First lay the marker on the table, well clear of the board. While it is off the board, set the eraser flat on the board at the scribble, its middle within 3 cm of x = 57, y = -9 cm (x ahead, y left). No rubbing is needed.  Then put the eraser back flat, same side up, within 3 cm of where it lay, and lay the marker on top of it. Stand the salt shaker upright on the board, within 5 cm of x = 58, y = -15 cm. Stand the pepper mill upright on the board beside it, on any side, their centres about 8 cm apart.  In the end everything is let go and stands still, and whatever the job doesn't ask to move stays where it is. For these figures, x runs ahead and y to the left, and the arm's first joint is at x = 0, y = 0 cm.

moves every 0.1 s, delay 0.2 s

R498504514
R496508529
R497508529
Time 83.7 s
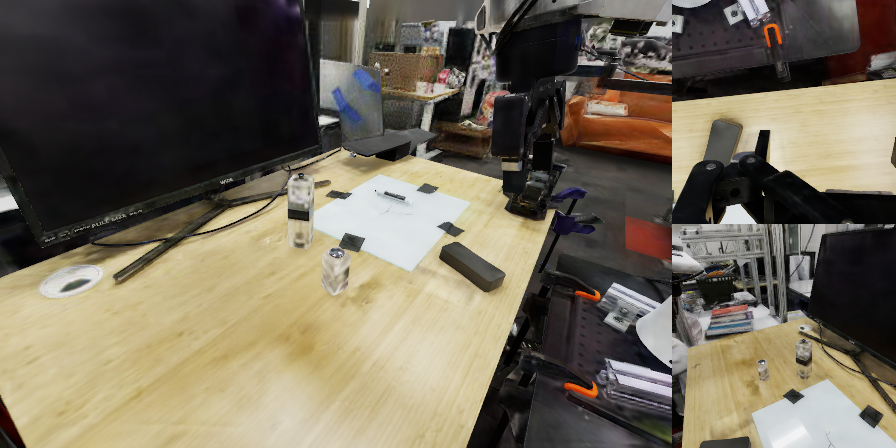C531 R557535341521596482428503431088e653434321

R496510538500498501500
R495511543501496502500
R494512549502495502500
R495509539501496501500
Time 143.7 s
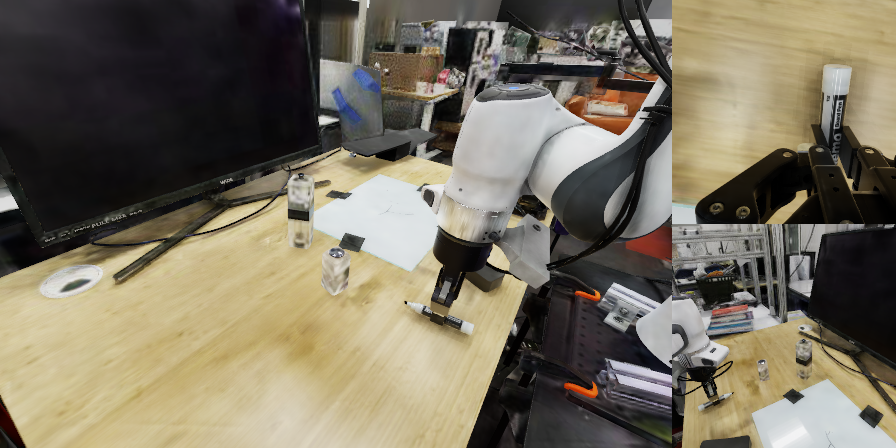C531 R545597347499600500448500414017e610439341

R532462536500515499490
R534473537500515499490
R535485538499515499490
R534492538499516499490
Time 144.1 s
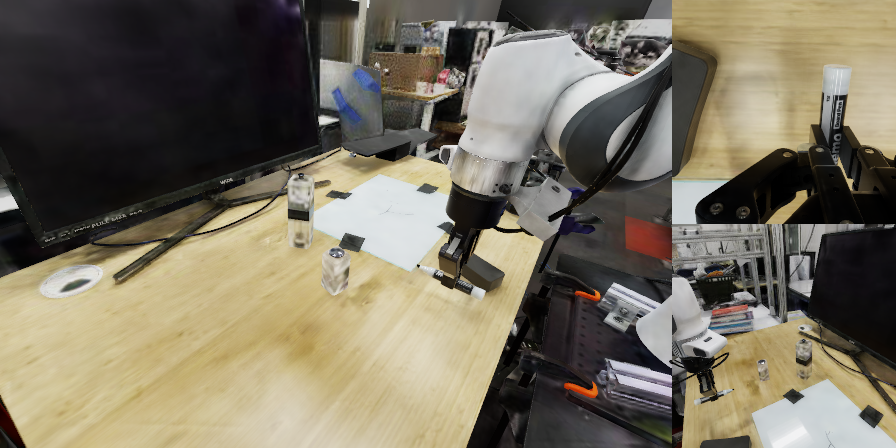C531 R549584355499600501437500423017e626434335

R532497537498515499490
R531501537498516499490
R530504537498516499490
R525505531499514500490
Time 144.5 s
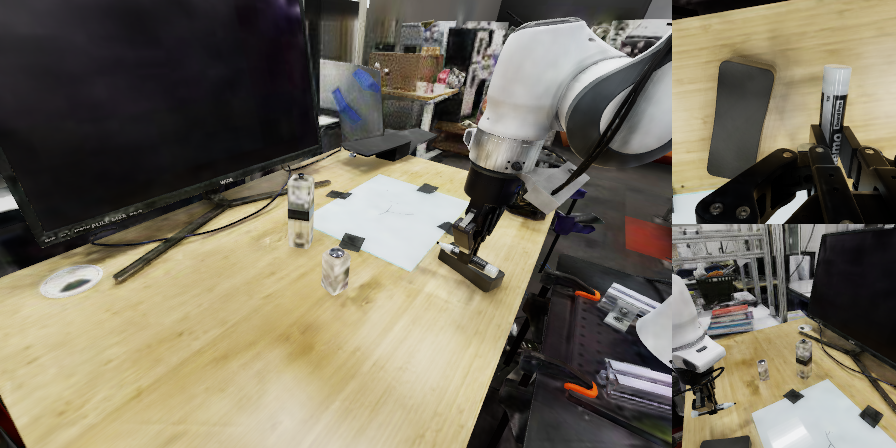C531 R559581366499600501425501434017e634433333

R521509527499510500490
R516512523499507500490
R513514520500505500490
R509513516
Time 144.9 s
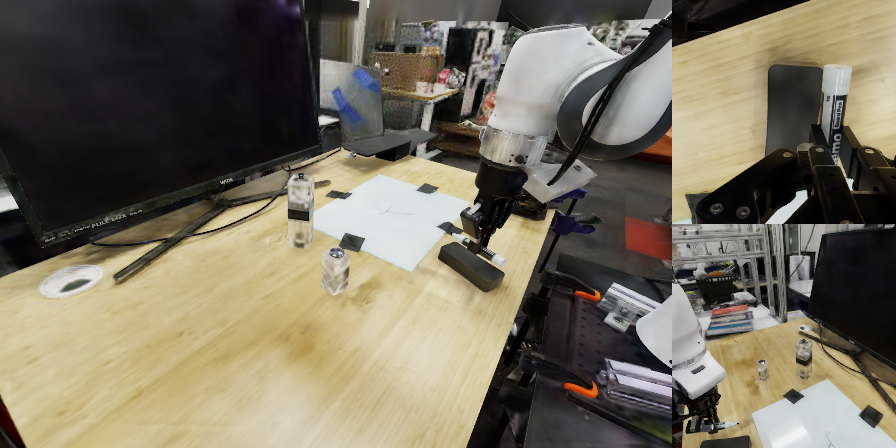C531 R568582376500600500415500447016e636433334

R505516513
R503517510
R502518509
R502518508
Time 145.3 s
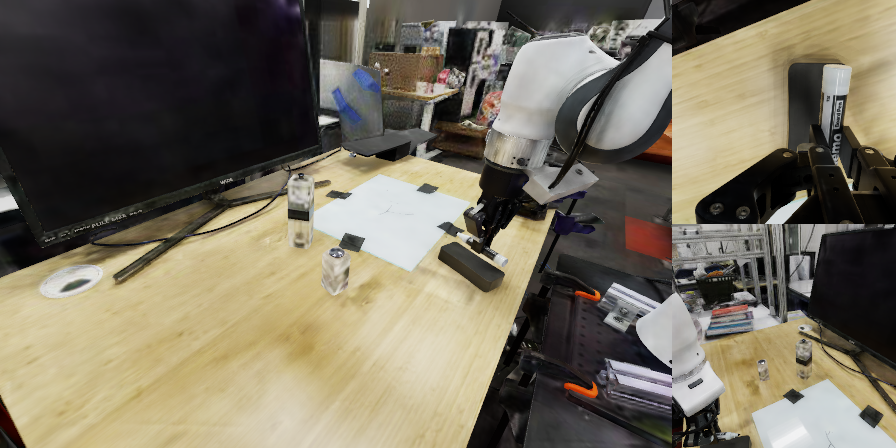C531 R572585380500600501413500451016e634433336

R501516508
R501515508
R500515507
R499515507
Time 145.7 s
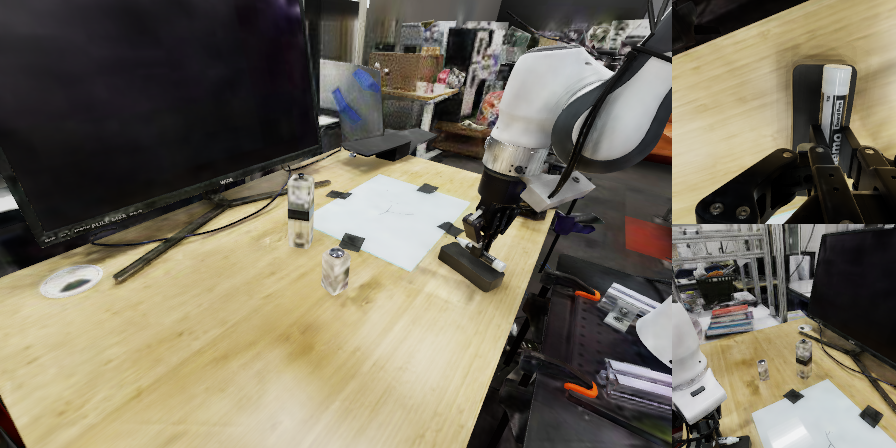C531 R572588380500600501413500451016e631433339

R499512507
R499510507
R499507507
R498506508
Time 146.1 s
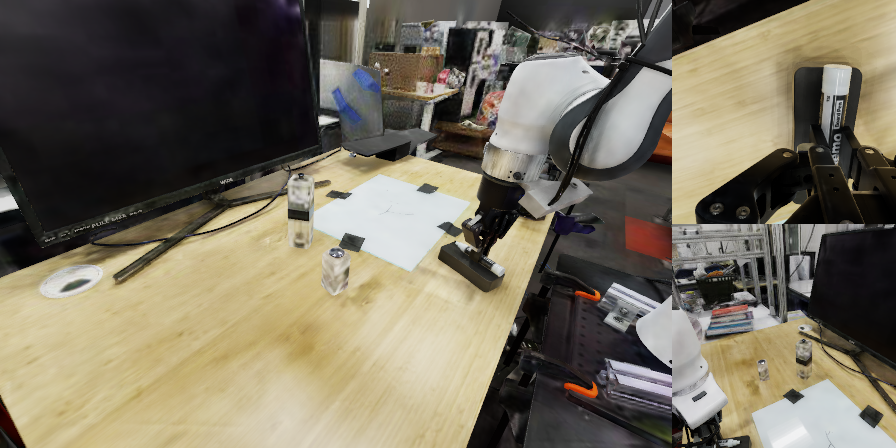C531 R572590380500600500413500451016e629434341

R498505508
R498505508
R498505507
R498504505
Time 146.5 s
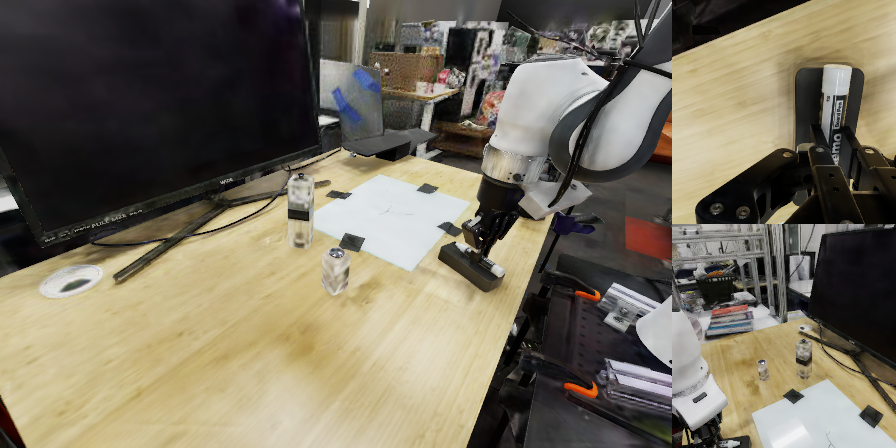C531 R573591380500600501413500451016e628434341

R498503503
R498501501
hold
hold
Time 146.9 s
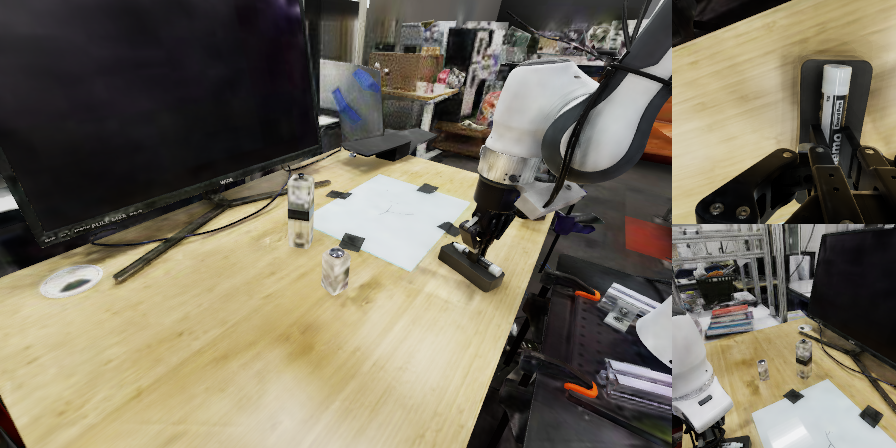C531 R572592382500600500414500450016e626434343

R501499499
R501499499
R501499499
R501499499
R501499499
R501499499
R501499499
R501499499500500500534
R501499499500500500534
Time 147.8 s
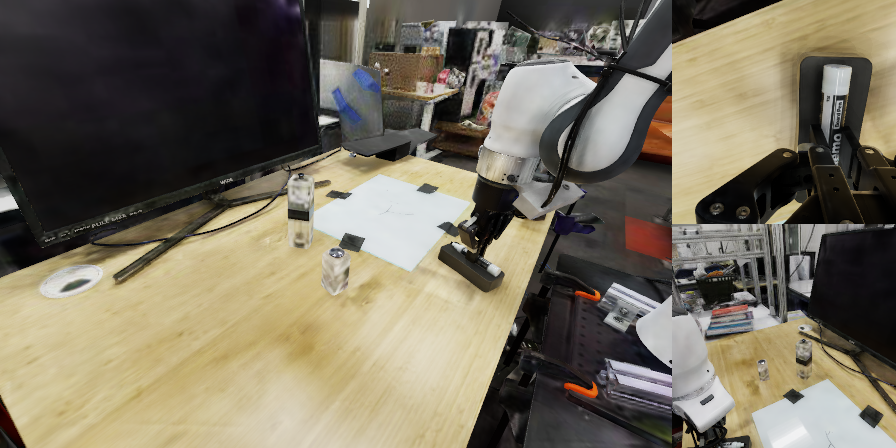C531 R572592382500600500414500449016e625434343

R501499499500500500533
R501499499500500500524
R501499499500500500514
R501499499500500500505
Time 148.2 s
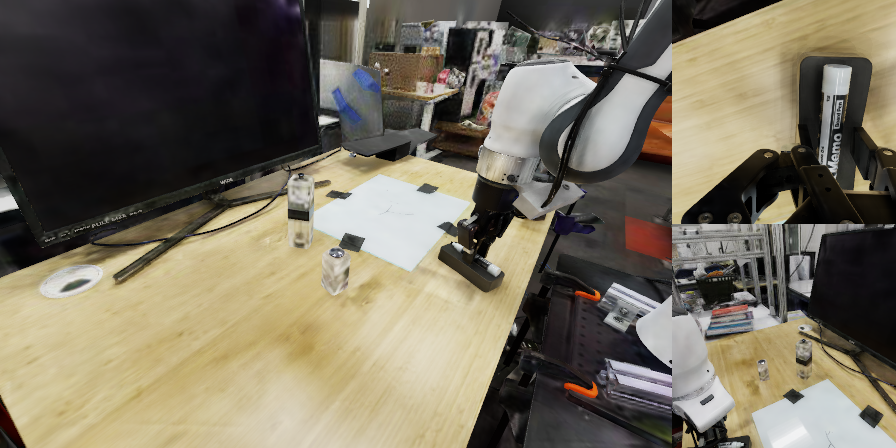C531 R572592382500600500414500449041e625434343

R501499499
R501499499
R501499499
hold
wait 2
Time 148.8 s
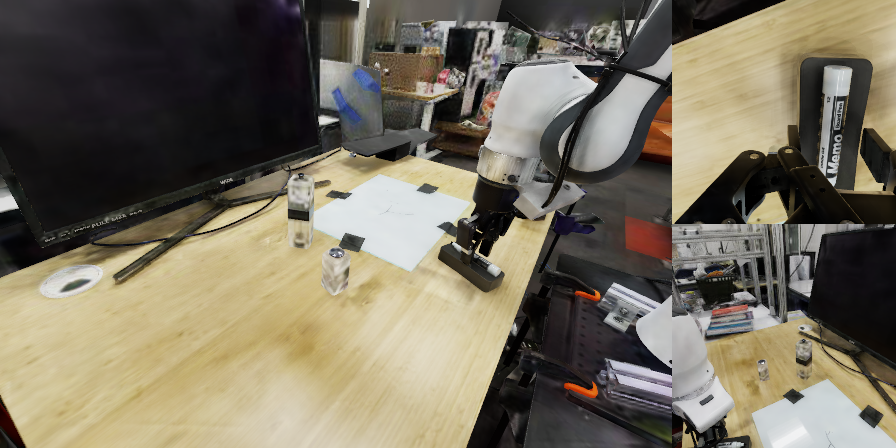C531 R572592382500600500414500449050e626434343

hold
R499486499
R499472499
R489454497500498500507
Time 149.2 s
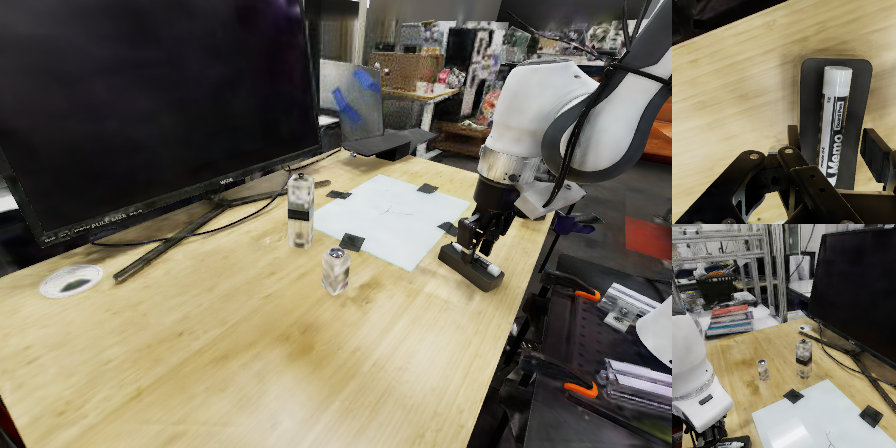C531 R572592382500600500414500449050e627434342

R479440495500497501507
R461440491500495501513
R447446487500494501508
R442462484499495501515
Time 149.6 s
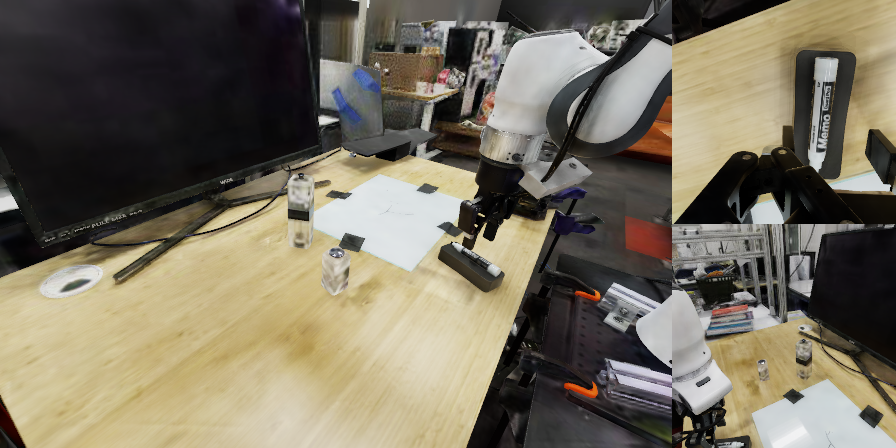C531 R570581382501600501415501448059e635433336

R441478484498496500509
R443490484497498499507
R443499485497499498509
R442504485497499498509
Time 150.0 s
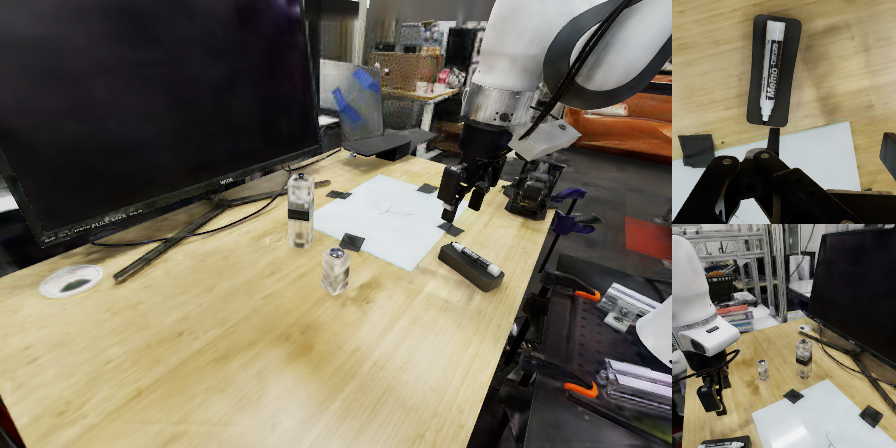C531 R556567380498600503420500440075e640432331

R440507485497499498509
R440509486497499498506
R439509486497499497500
R440510487497498497500
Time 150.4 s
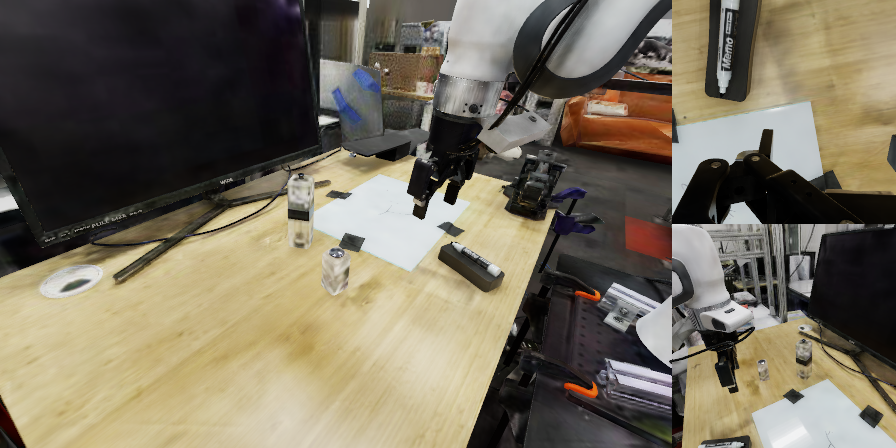C531 R542565376498600502423500437085e632433334

R439510488498498497500
R439511488498498497500
R446512489499499497500
R450512489499500498500
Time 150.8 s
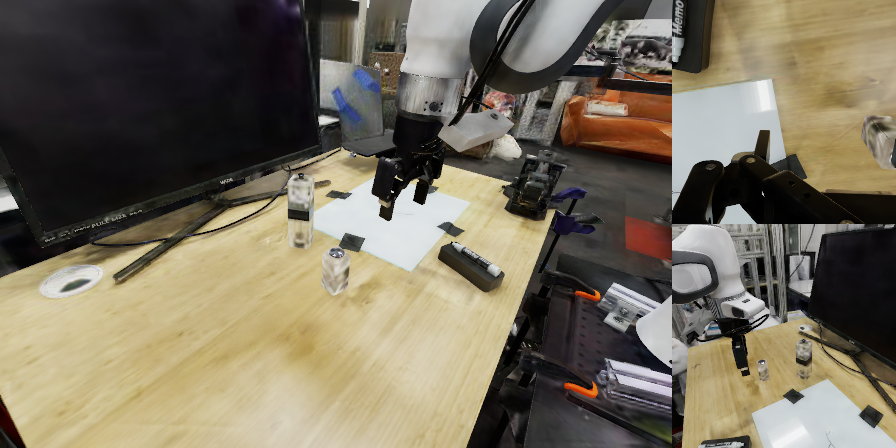C531 R528565374498600501426499433089e623435339

R455513490499500498500
R460512490
R469511492
R472511492499502498500
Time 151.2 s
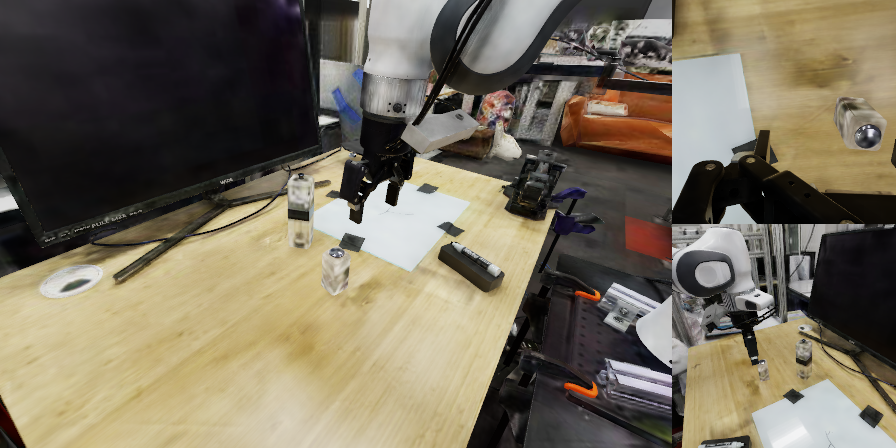C531 R516566372498600501428499430089e614437343

R475511493499502498500
R477511493499502498500
R478511493499502498500
R480511493499502498500
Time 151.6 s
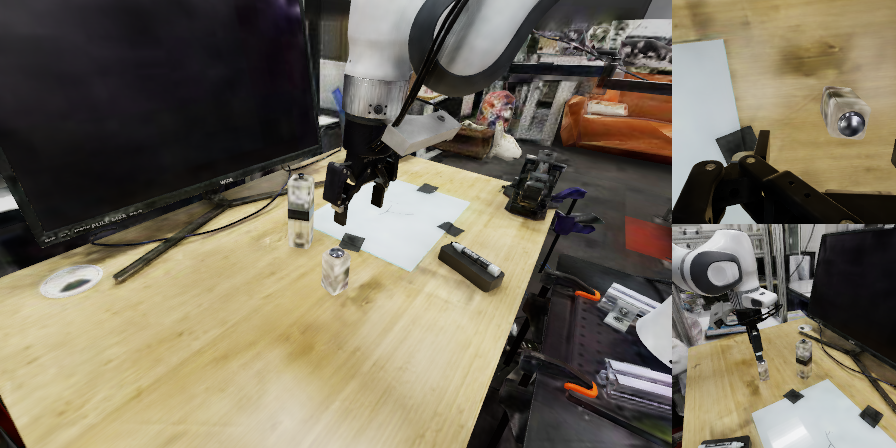C531 R510566371498600501429499430089e610439345

R481513493499503498500
R482514492499503498500
R483514492499503498500
R486513493499503498500
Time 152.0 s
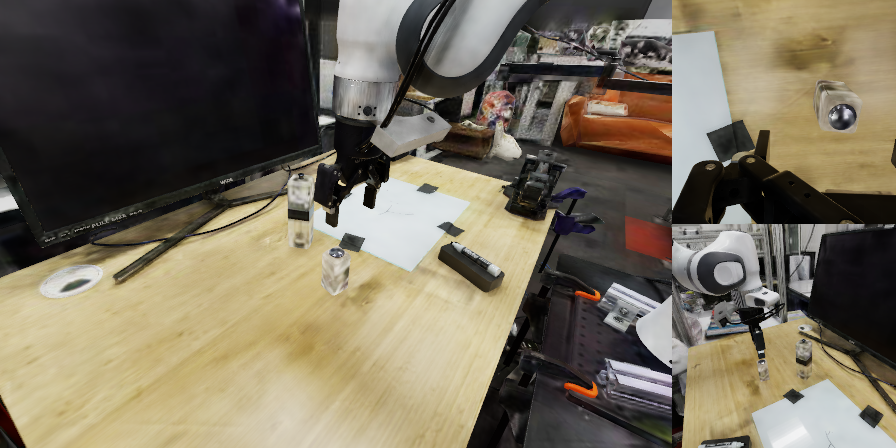C531 R507567371498600501429499429089e607441346

R488511494499503498500
R490510494499503498500
R490509495499503498500
R491509494499503498500
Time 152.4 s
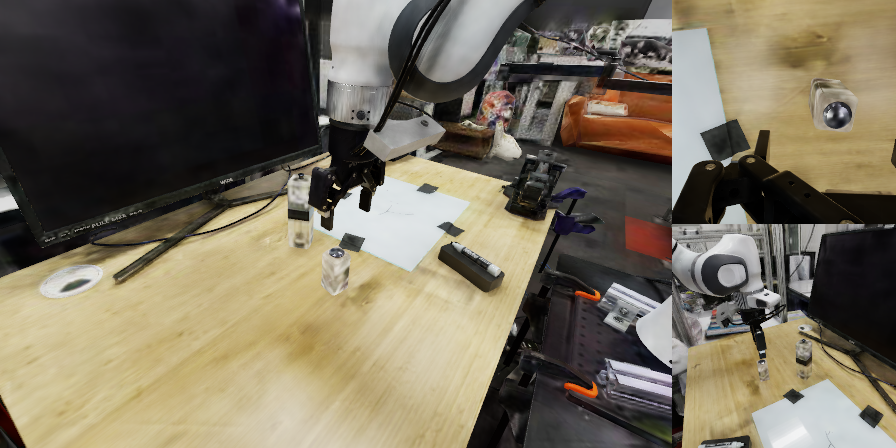C531 R506568371499600500429499429089e606442346

R491509494
R492508495
R494506497
R496503499
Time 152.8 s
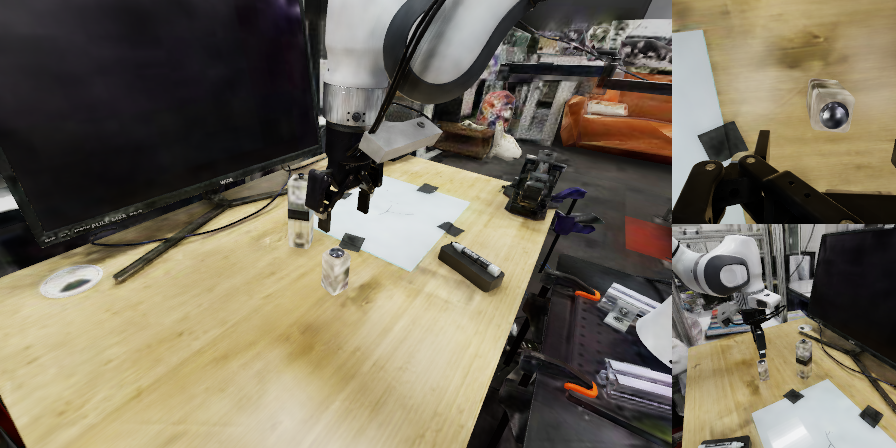C531 R505569370500600500428500430089e604442347

hold
hold
R502498500
R502498500
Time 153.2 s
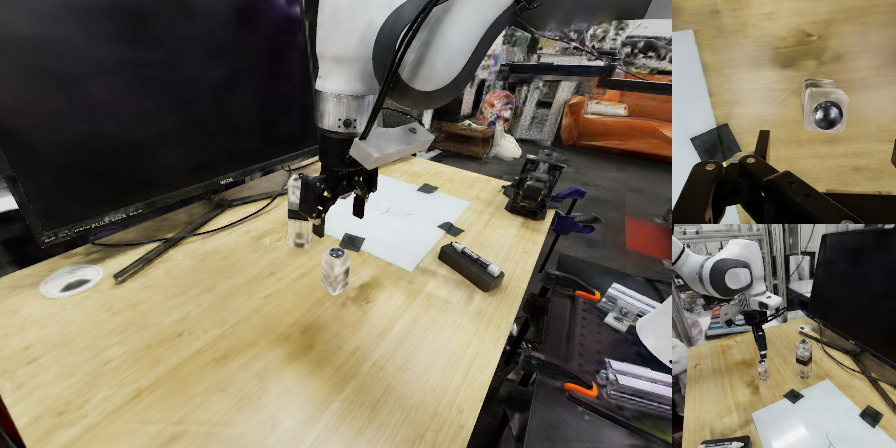C531 R503571369501600499427500431089e602444348

R503499500
R503499500
R503499500
R503499500
R503499500
R503499500
R502513497501501501485
R501526494501502501485
R499531493501503501488
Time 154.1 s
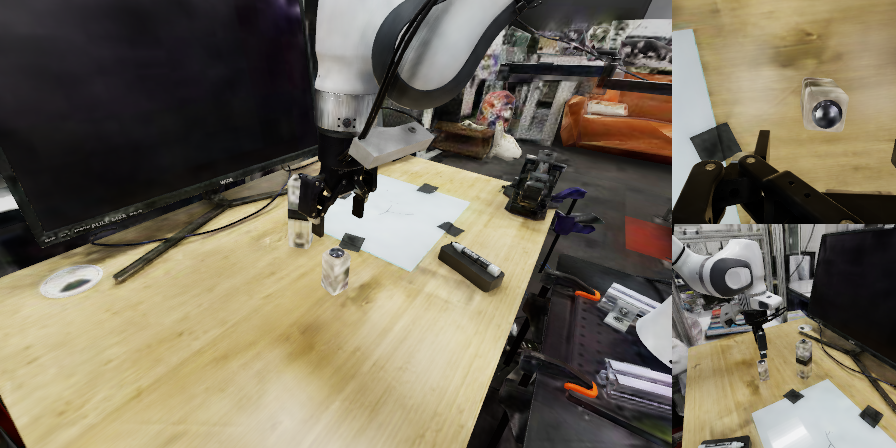C531 R503571369501600499427500431087e601444348

R496536494
R494536498
R493533501
R493529503
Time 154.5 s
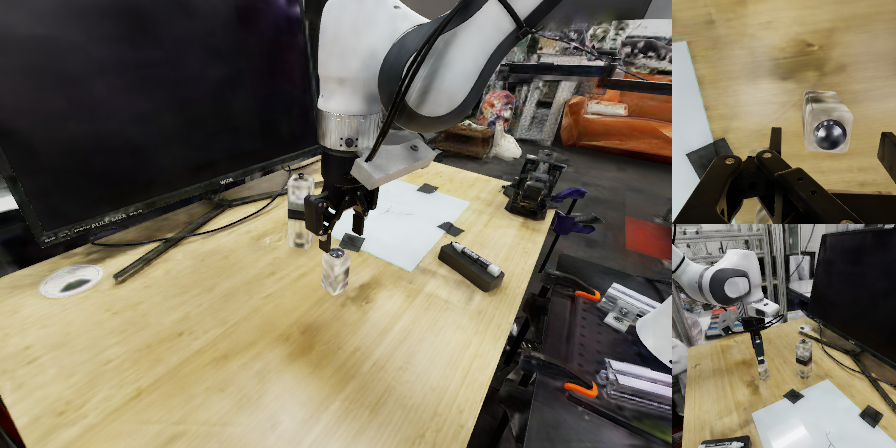C531 R504578367502600500426501433073e600445348

R493524503
R493518502
R493515502
R493514502
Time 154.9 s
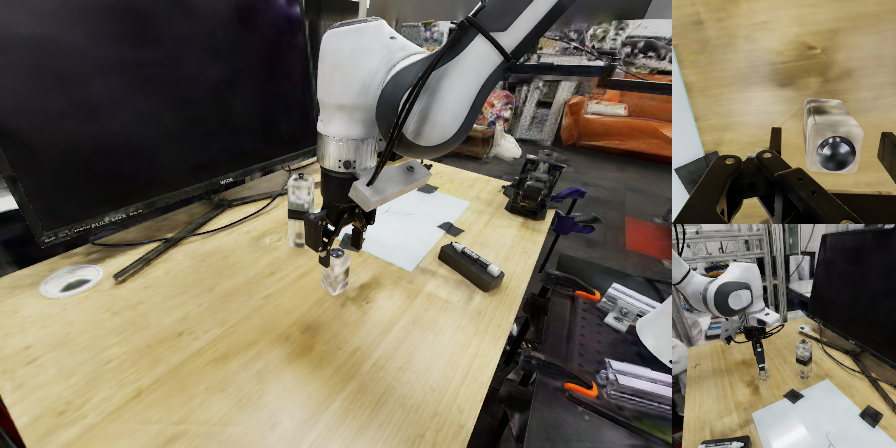C531 R504584367502600500426501433073e596448350

R493515502
R493516502
R493517502
R493514502
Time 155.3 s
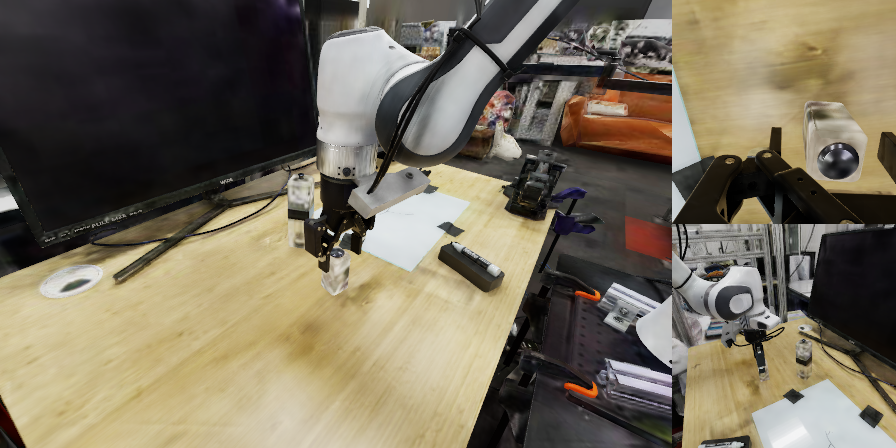C531 R504587367502600500426501433073e595449350

R493511503
R493508503
R493507503
R492506502
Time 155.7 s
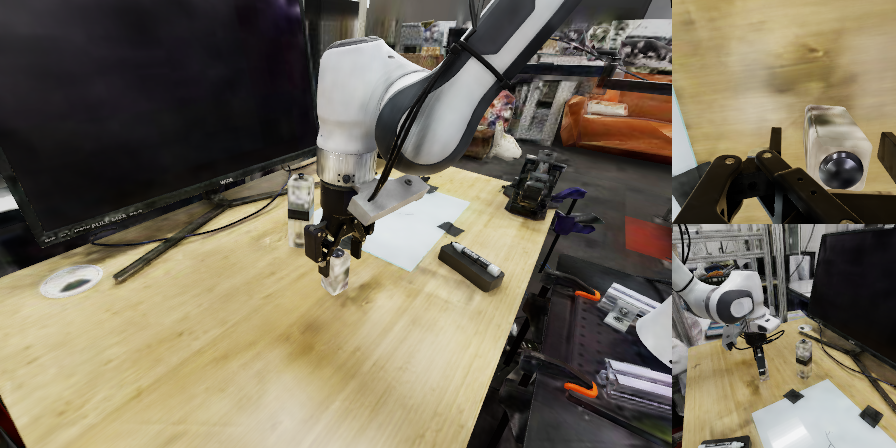C531 R504589367502600500426501433073e594450351

R492506502
R494506502
R495505502
R496503501
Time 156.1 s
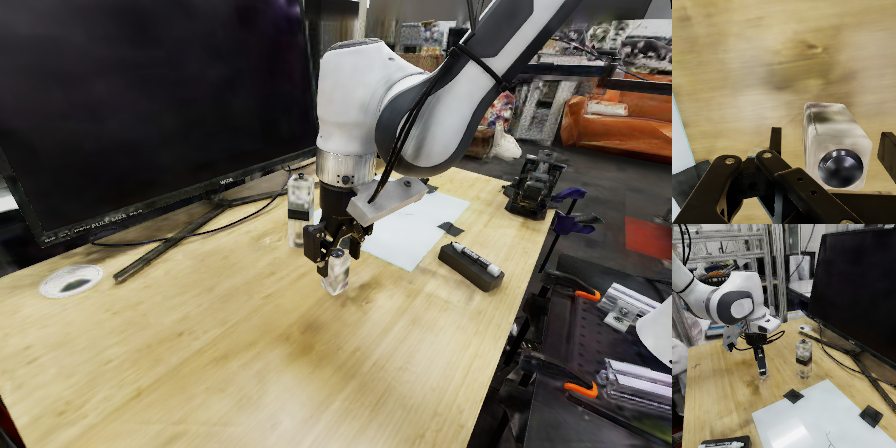C531 R504590367501600500426501433073e593450351

R497501501
R498499500
hold
hold
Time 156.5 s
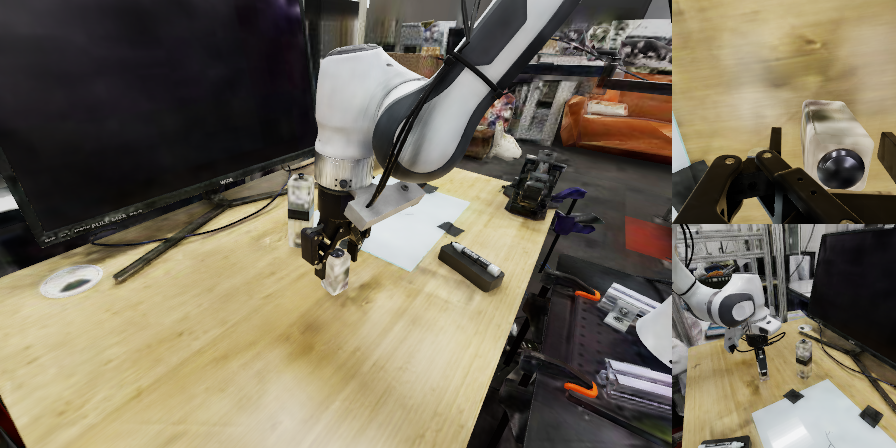C531 R503591368500600500426500433073e592451351

hold
hold
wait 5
R502499500500500500460
R502499500500500500460
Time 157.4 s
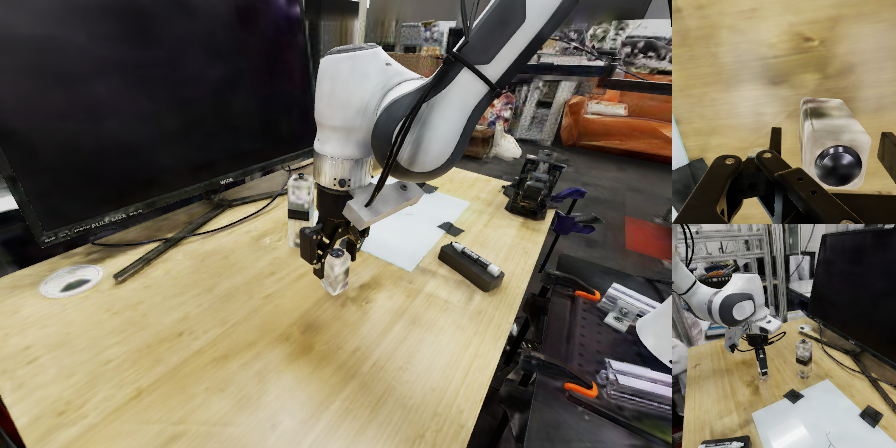C531 R502591368500600500426500433073e592451351

R502499500500500500460
R502499500500500500460
R502499500500500500460
R502499500500500500461
